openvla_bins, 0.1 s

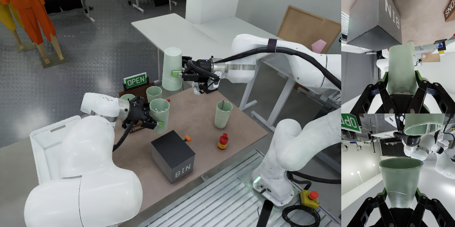R -1 -188 851, -98 1 -20, 15 71 -69, 77. L -44 19 976, 86 19 47, -22 -69 69, 79. Camera 982, 1 -70 -72

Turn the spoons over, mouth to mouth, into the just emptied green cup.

128 128 128 128 128 128 113 120 136 123 129 126 126 118
